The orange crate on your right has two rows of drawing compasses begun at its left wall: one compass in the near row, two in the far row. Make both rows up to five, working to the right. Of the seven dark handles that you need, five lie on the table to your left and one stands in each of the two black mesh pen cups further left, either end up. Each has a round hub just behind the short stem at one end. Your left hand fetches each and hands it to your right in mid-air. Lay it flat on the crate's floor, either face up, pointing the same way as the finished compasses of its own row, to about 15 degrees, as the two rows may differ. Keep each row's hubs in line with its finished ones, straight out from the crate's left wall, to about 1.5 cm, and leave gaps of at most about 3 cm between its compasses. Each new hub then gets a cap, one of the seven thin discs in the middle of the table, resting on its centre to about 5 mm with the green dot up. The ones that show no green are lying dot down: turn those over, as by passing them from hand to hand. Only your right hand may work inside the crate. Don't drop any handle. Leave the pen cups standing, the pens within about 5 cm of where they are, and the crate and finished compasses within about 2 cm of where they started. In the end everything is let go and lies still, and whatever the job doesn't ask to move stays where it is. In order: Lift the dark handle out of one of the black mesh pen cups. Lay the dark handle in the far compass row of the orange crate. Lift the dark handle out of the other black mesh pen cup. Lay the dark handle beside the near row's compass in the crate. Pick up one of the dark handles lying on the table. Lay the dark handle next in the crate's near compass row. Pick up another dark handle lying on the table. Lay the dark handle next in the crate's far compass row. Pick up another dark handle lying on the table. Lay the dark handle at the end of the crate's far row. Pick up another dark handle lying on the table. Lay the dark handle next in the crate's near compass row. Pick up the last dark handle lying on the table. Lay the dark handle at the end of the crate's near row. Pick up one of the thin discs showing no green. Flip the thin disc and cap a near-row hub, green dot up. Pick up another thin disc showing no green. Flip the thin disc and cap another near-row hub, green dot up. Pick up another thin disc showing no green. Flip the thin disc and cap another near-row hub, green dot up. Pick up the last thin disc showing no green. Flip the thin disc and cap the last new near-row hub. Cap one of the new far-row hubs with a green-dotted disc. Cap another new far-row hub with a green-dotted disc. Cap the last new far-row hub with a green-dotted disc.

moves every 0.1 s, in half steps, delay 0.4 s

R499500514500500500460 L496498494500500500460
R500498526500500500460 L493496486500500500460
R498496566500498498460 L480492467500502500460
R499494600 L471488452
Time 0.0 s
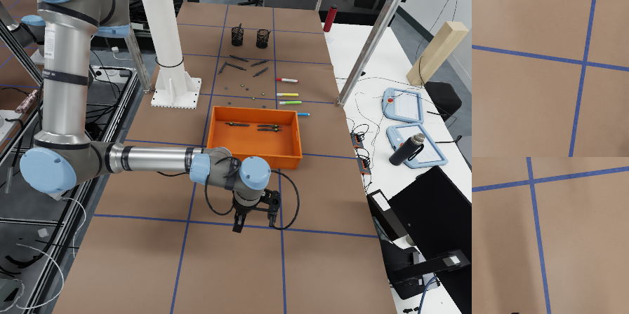C555 R510702330491600503479501402088 L551696745501600505505505400087

R498492648500494496460 L453482425498504500460
R497490687498492496476 L441476404498504500468
R494488715498492496490 L426470381496506500482
R494486733498492494491 L417464363496506500482
R492486741500492494500 L410460352496508500489
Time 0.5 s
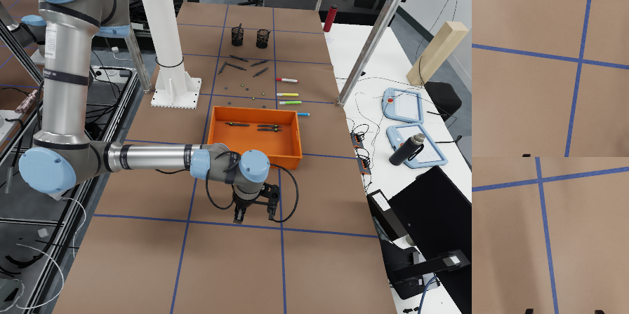C555 R510701336492600503480501402056 L549695741501600505504505400055

R493486747500492494500 L405458346496508500500
R493486749500490494500 L403458342496508502500
R493484749500490494500 L401458340496508502500
R493484751500490494500 L401458340496508502500
R493484753500490494500 L401458340496508500500
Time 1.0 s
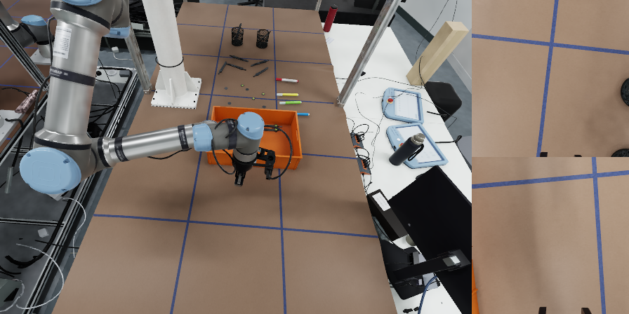C555 R510700368494600501484500401039 L539691724501600504501504400030

R493484751500492494500 L406460348496508500500
R493484749500492494500 L410462356498506500500
R493486727500492494500 L421466375498506500500
R492486707500494496500 L430470390
R493490663500494496500 L446476417
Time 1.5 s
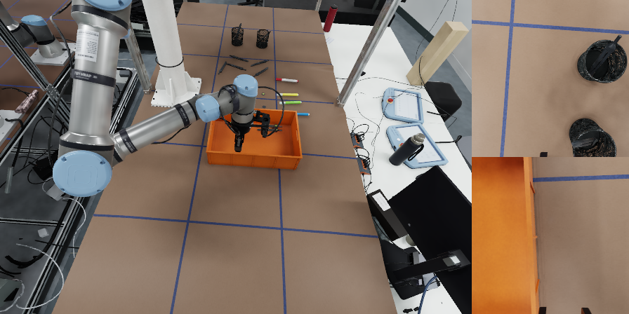C555 R510698405497600500489500401039 L524685699500600502497502400030

R494492625 L460482439
R495494580 L475488462
R497496548 L484494477
R498498526 L491496489
R499498512 L496498494
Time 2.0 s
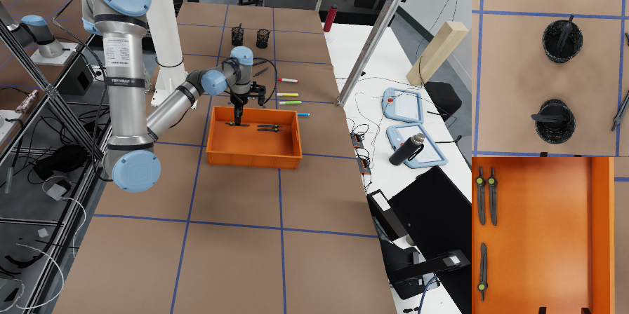C555 R509696438499600500493500400039 L513680681500600501494501400030

R500498506
hold
hold
hold
hold
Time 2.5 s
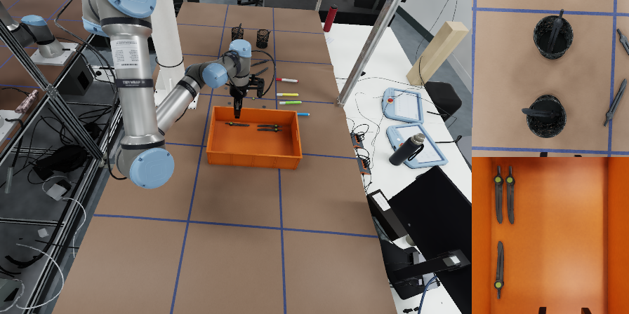C555 R508695446500600500494500400039 L510679677500600500494500400030

hold
L500506504498514500500
L503510508498528502500
L505520514500558504500
L507532520500582506500
L510546529503618510500
L512560535505646512500
L515574543509668511500
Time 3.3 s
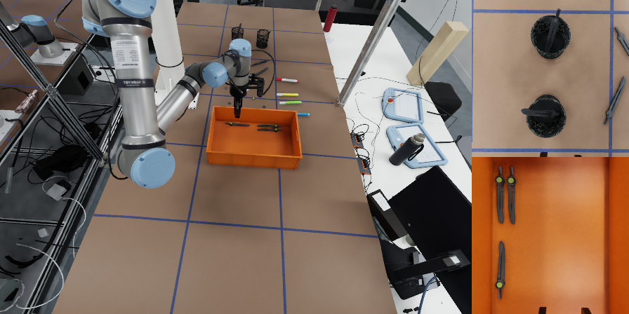C555 R509695446500600500494500400039 L510679677500600500489500401030

L517582549513680511500
L522594555517686509500
L522606563521688509500
L525610567522676505500
L525612567522662503500
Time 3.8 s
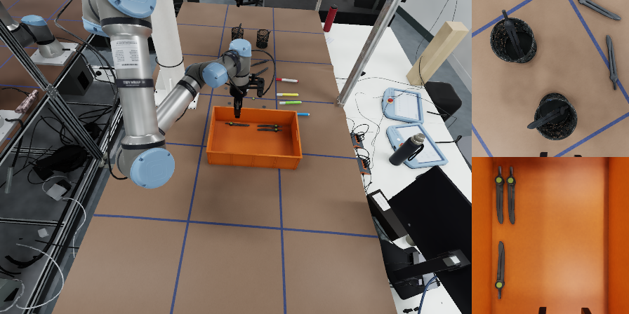C555 R509695446500600500494500400039 L512686682496600504433500426030

L520594557518628501500
L515576545516598499500
L510550531510562499500
L505530520506536500500
L503516512504518500500
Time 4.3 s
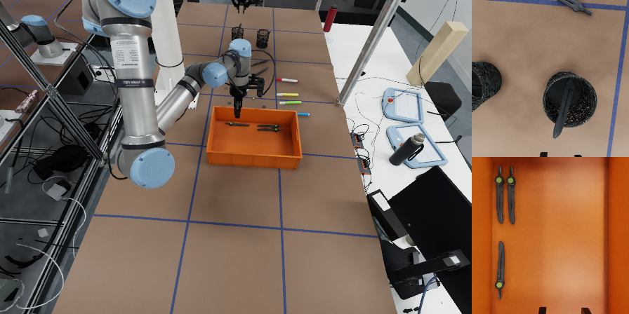C555 R509695446500600500494500400039 L515703692504599516402501518030

L502508506502508500500
L502506504
L500504502
hold
hold
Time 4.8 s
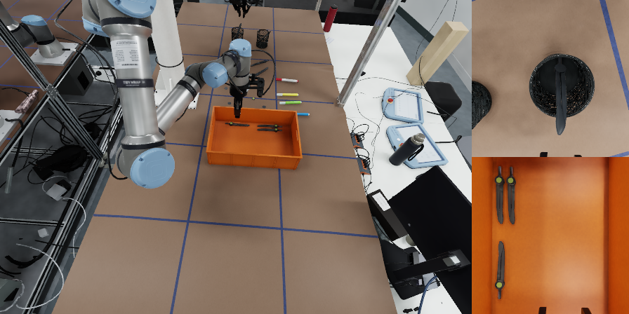C555 R509695446500600500494500400039 L517709695509598519410500543030

hold
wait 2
L496506494
L491516489498498500500
L487538483498496500500
L485560481
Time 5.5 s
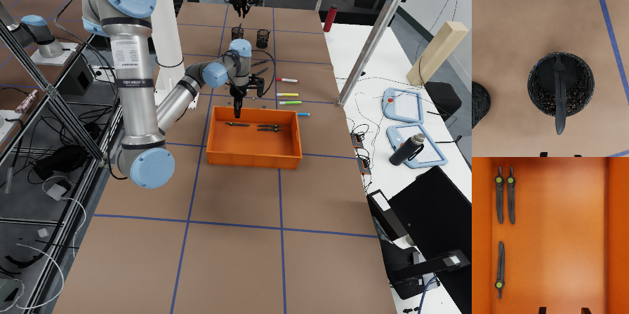C555 R509695446500600500494500400039 L517709696509598519410500544030

L489568485
L491572489
L496560494
L500548496
L502532496
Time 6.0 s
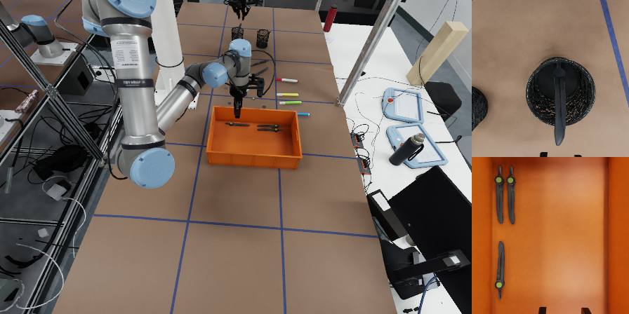C555 R509695446500600500494500400039 L515713694508598519409500542030

L502520496
L502510496
L502504496
L502502498
L502500498
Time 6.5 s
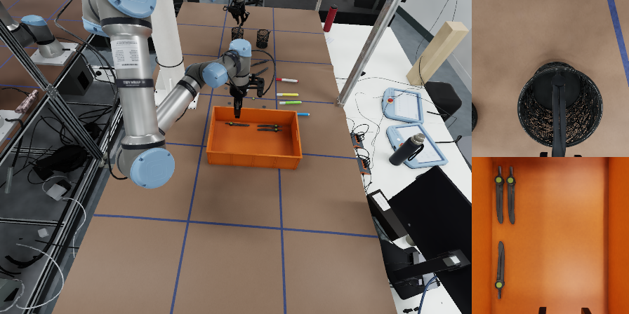C555 R509695446500600500494500400039 L514722693508598519409500541030

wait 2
R500498504502500500500 L502500498500500500470
R501496510504500500500 L502500498502500500470
R504488526512500499500 L500500500502500500470
R505482540518500499500
R508472562528500498500 L500486502500500500480
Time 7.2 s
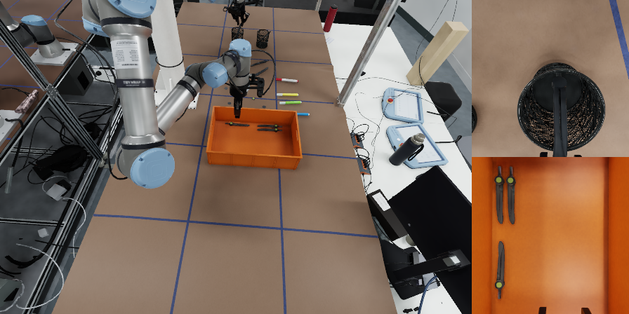C555 R509695446500600500494500400039 L514722693508598518409500542030

R511462579536500498500 L500474500500500500487
R513452603548500497500 L500436502500500500487
R516442619556500496500 L500404504500498500487
R517436631562500496500 L501368508
R517432639566500496500 L501342510
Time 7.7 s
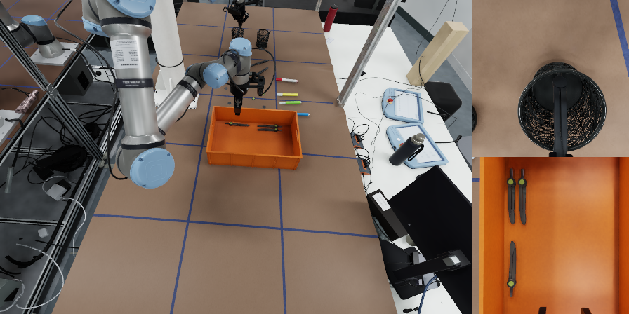C555 R509693451500600507494507400039 L515722693508598519409500542013

R516432641570500495500 L498340472486480503490
R516432641574500495500 L494346434474460506490
R513434639578498497500 L489378372455432511490
R513436637582498496500 L486406325439408514490
R511440634586498496500 L486428290427392517490
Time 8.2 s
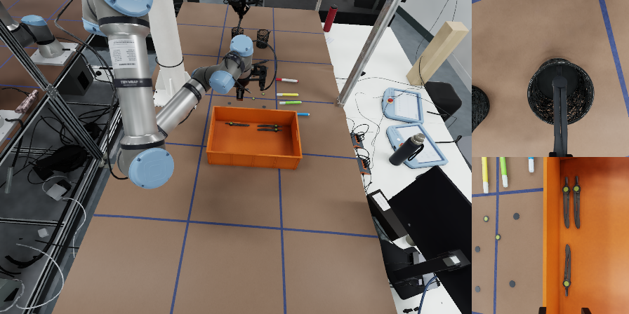C555 R512685469503594535494535407039 L515707693508598519409500541013

R509444630590498496500 L485442271421382519490
R508450620592498496500 L484448265419384521490
R504464588570498497500 L486464319437410520490
R504466582570498497500 L484466319435414520490
R500476556550498499500 L484474359449434517490
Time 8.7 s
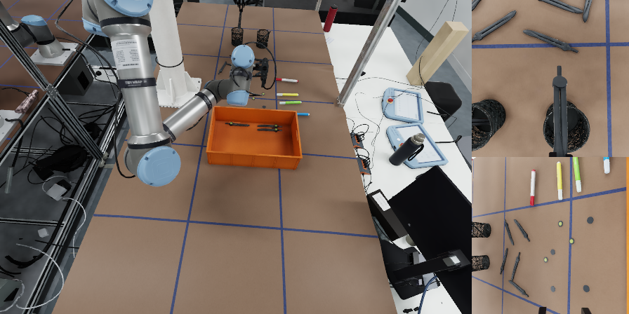C555 R515676491505571570496570429039 L514690674501600497400501506013

R502476560556500496500 L485472341439430518490
R505474568564500496500 L484468321431426519490
R507474570566500496500 L484462295419420521490
R507472570566500496500 L483458275407416524490
R504478556554500498500 L482452259400418527490
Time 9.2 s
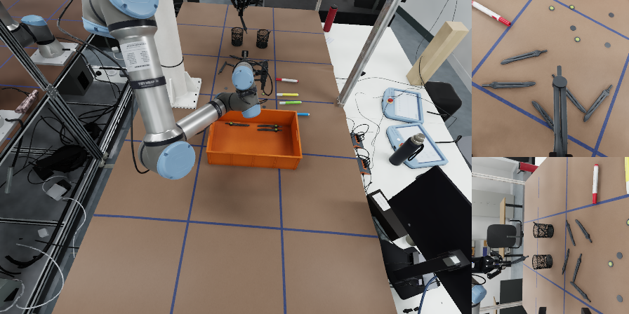C555 R516670505506540591498592460039 L513685646502593463409486460013

R503482542542500499500 L481448249392420527490
R500488526526500500500 L479446247388424530490
R499492516516500499500 L479444251388428532490
R499496508508500499500 L480446259390432535490
R500498504 L482448263394436539490
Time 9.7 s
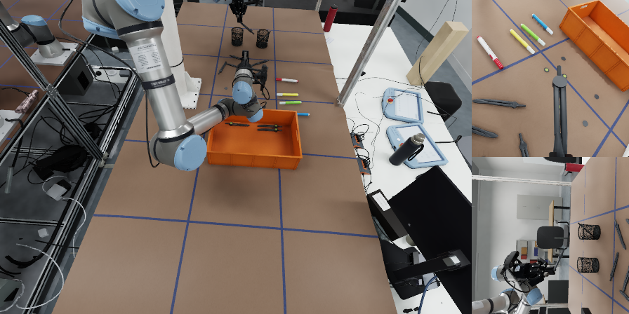C555 R517666515507509599500600491039 L511680616515574434431460439013

L482452267399438543490
L482454269403440547490
L483458273409446550490
L483460277415450552490
L482470299433462543490
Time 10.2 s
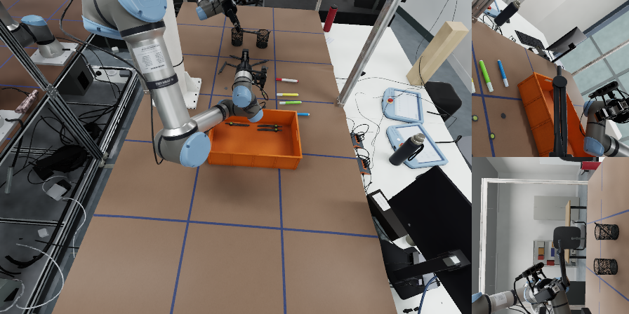C555 R517665517507500600500600499039 L509673578537532413462420454013

L484476319450472533490
L486484359469484520490
L491490392483490511490
L495496430490496507490
L497498458
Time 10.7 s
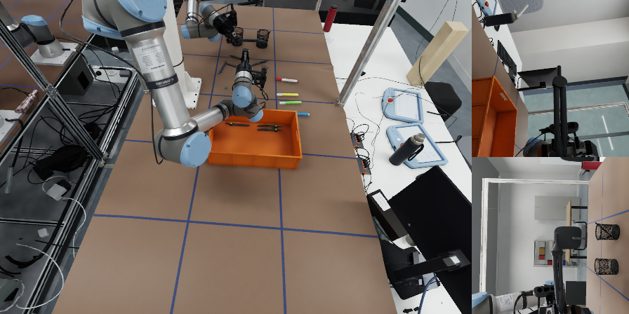C555 R517665517507500600500600500039 L507667543556504417492401490013

L499500478
L499502490
L500502496
hold
hold
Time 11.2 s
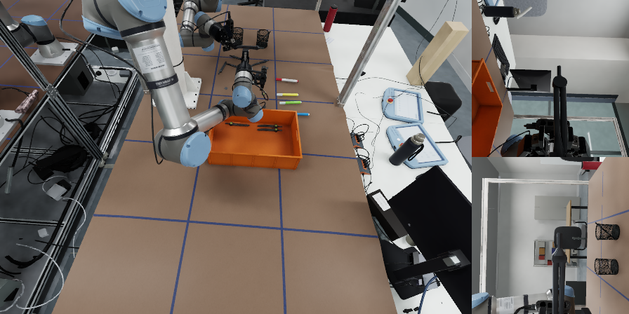C555 R517665517507500600500600500039 L506665528561500420499400500013

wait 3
R501498512
R500498524
R501496550
R503494570
R503494572
R504498566
R503500548
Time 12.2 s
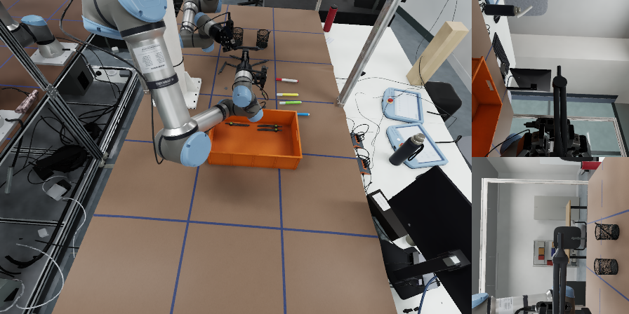C555 R517665518507500600500600500039 L506665527561500420500400500012

R502500530
R501500518
R501500510
R500500506
R500502504
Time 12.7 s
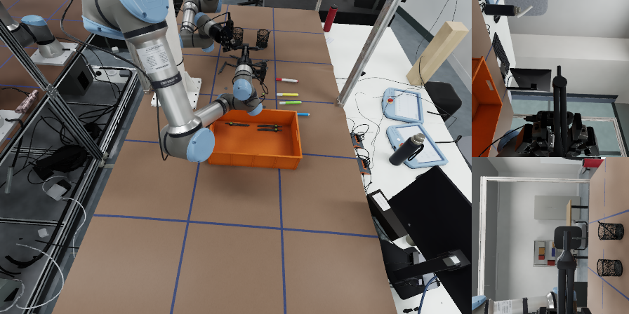C555 R517665528507500600500600500039 L506665527561500420500400500012

R500502502500500500462
R500500502500500500462
R500500500500500500462
hold
R500500500500500500472
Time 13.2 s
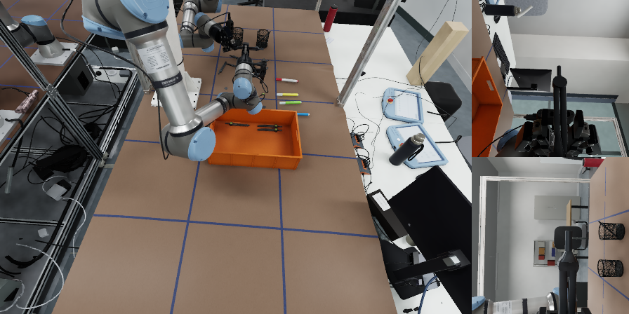C555 R517664529507500600500600500039 L506665527561500420500400500012

R500498498500500500487
R500498498500500500488
R500498498500500500488
L500500500500500500518
L500500500502500500518
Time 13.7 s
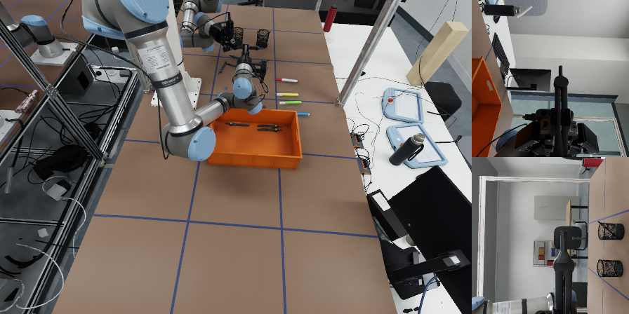C555 R518665529507500600500600500013 L506665527561500420500400500012

R499498492 L497500510502500500518
R499498484 L493502522502500500518
R500502464498500500490 L494508557506502506514
R500504444494500500490 L496512586513504511500
R508512413476500502490 L518528625530512528500
R515520391458500503490 L540540654547518543500
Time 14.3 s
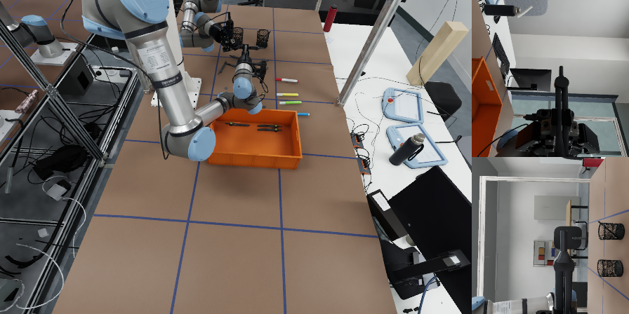C555 R517664529507500600500600500013 L506665527561500420500400500023

R527532372432500505490 L564552678560518560500
R537540359410500506490 L579560693571516571500
R546552351394500507490 L586566707573508579500
R552560344384500508490 L591568714574502583500
R558572342384500508490 L591568718572492585500
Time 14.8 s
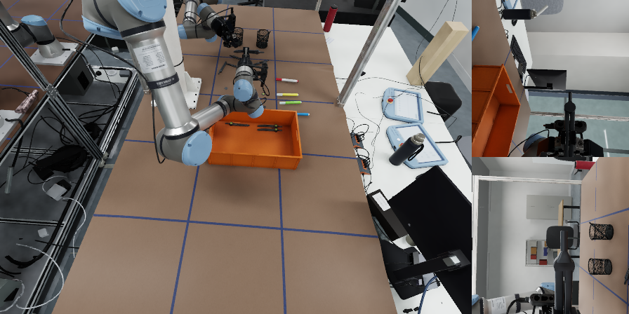C555 R518666518506512599500599488013 L508669543554518418511402485030

R562582342384500510490 L591566720570484584500
R568596345388498510490 L591562718564472582500
R576610345390498509490 L591560716560464580500
R582624344392498509490 L592558712554450581500
R586636346395498511490 L592558710547438579500
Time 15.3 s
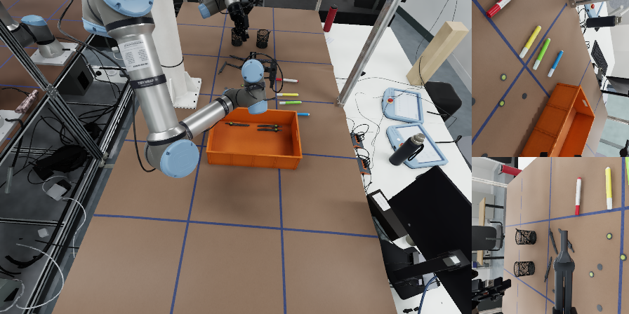C555 R526673499506557582498582443013 L521679570536562431542423452030

R588644350398498511490 L594556708539420576500
R585646356404496510490 L594556706533406572500
R572648379420496509490 L596556704524386565500
R558648402434496508490 L598556704518372559500
R541650431452498505490 L598558702511358547500
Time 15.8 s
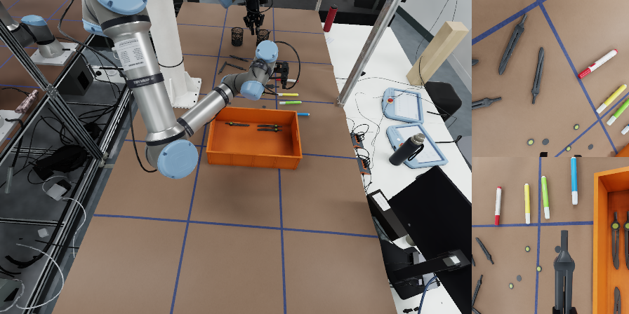C555 R537688481505589545495545411013 L535689603514591461577465447030

R531652452466498504490 L598558700507346538500
R518650471480500503490 L598560700504338524500
R511650483488500501490 L597560698505334512500
R505636492494500500490 L588554680506346500500
R502622496 L581550665507360491500
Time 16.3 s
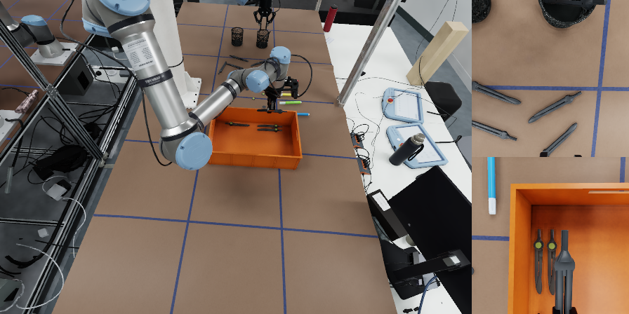C555 R548710464501600507495507400013 L550698634500597477600500500030

R498596496 L563538630507390489500
R498574496 L549528599505416490500
R498550498 L530518564503446492500
R498532498 L519510539502468494500
R498518498 L509506521502484498500
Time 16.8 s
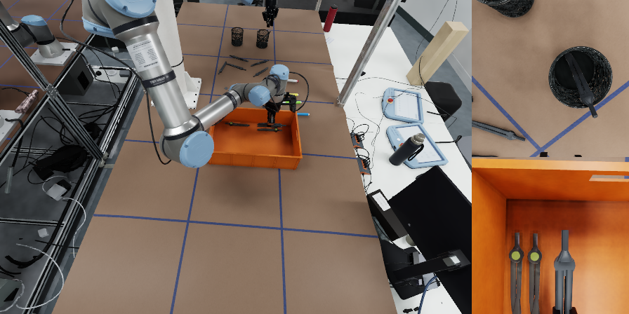C555 R550732461500600500496500400013 L565707664513598486564503577030

R498512498 L505504512500492498500
R498508498 L502502506
R498506498 L502502504
hold
hold
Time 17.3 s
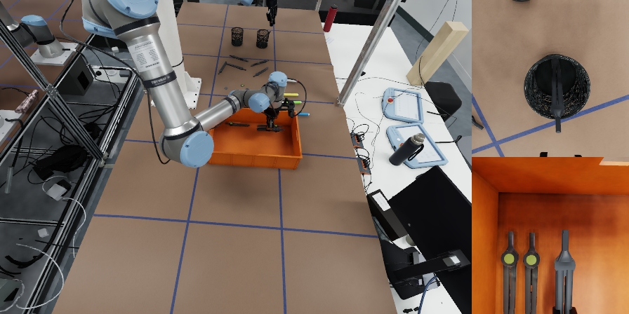C555 R550737461500600500496500400013 L569709671518598491545500589030

hold
hold
hold
R500508500 L492508501
R500518498 L486516501500498500500
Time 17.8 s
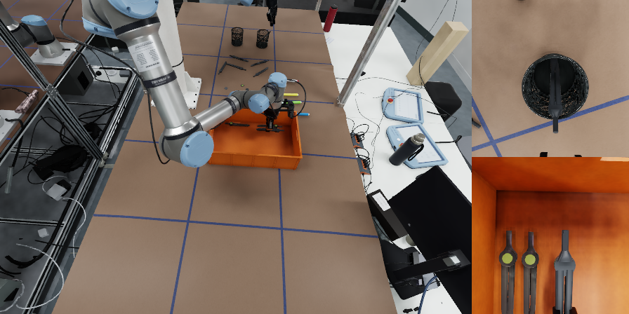C555 R549738461500600500496500400013 L569709672519598491544500590030

R498540498 L480538501
R496558498 L476558500500496502500
R496558498 L480566499
R498550498 L486570501
R498538500 L492558501
R500528500 L494548500
R500518500 L496532498
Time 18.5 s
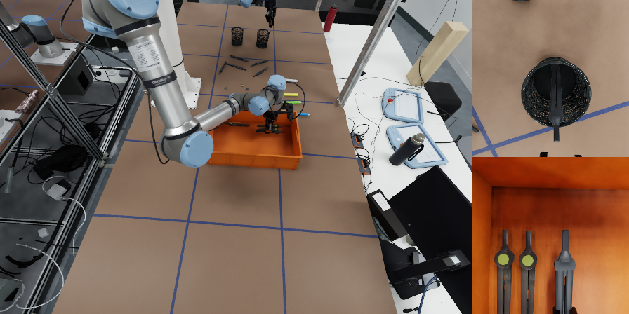C555 R549742461500600500496500400013 L567713672519598491543500590030

R500512502 L498520498
R502506502 L498512498
R502502504 L498506498
L498504498
R502500504 L498502498
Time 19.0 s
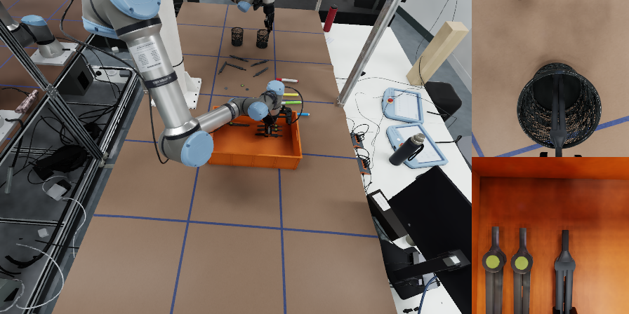C555 R549748460500600500495500400013 L566721673519598491542500591030

R502498504
hold
hold
R500500500
R500502500
hold
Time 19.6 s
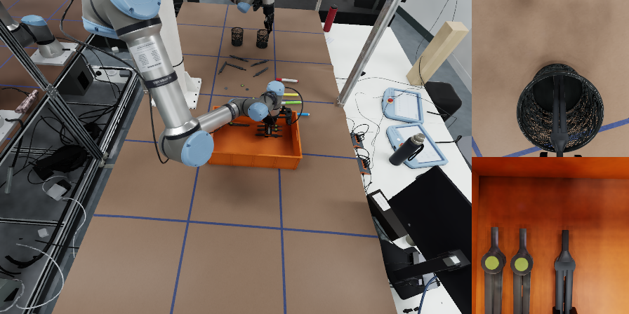C555 R549749461500600500496500400013 L566722673519598491542500591030

hold
hold
hold
hold
R500502500
hold
hold
hold
hold
R500502500
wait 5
R498500500500500500518 L500500500500500500470
R498500500500500500518 L500500500500500500470
R498494500500500500518 L500500500500500500470
R498488500500500500518
R498470500500500500515 L502488498500500500480
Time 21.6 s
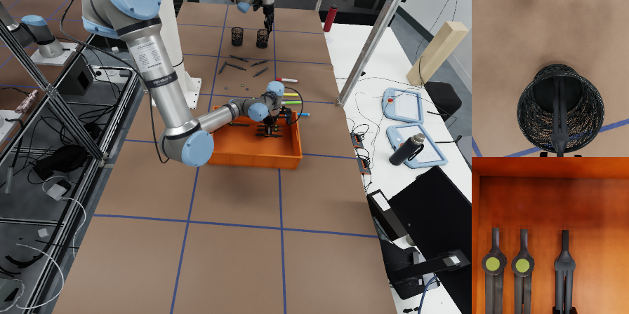C555 R549749461500600500496500400013 L566722673518598491542500591030

R500454498 L502474498500500500495
R500428496 L504436498500500500495
R502406494 L504400496500500500495
R500380496 L506362496
R500360496 L508334493
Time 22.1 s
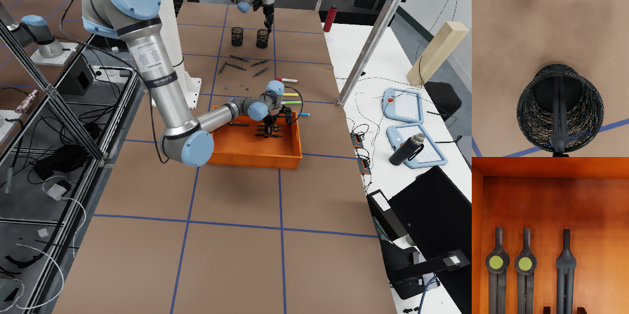C555 R549748461500600500496500400031 L566722673518598491542500591005

R498346498 L487338455496536504495
R496338498502500500500 L468348416493570511495
R489334511510500499500 L441382366491616513495
R480334523518500499500 L420410327489650511495
R465342544532500498500 L406430302492672501495
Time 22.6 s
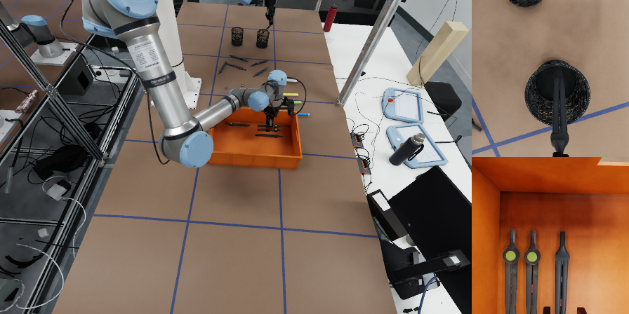C555 R549733461500600500496500400031 L567706672518598491542500591005

R452350559544500497500 L399444286491684491495
R439360572554500496500 L395452279492680474495
R432368585562500496500 L393456275489672461495
R426374593570500497500 L393458273482656445495
R422376597574500497500 L395458273477640433495
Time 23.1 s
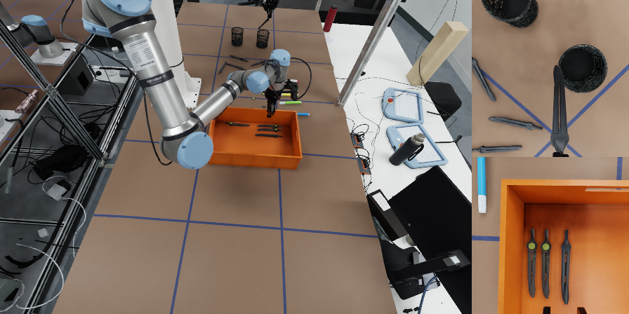C555 R547709464500600507496507400031 L558689653505598481586506551005

R421382604580500497500 L394456271467616424495
R419386608584500496500 L394454271458598419495
R421394612590500496500 L394452271448574415495
R423404613594500496500 L392450269440558414495
R429420613596500498500 L392446269434540412495
